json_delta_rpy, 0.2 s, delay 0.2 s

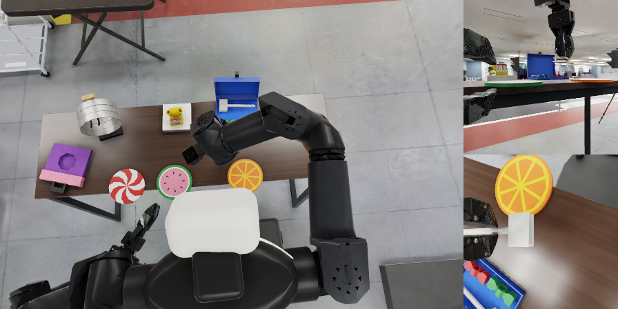R 423 -68 100, 10 -24 -96, 91 41 0, 10. L 255 231 35, 80 -60 -1, 0 1 -100, 37. Camera 38 -32 1269, 30 -2 -95, -11 -99 -1

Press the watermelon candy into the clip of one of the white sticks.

{"right": {"grip": 0.00}, "left": {"position": {"x": 4.6, "y": -3.3, "z": -3.8}, "grip": 0.39}}
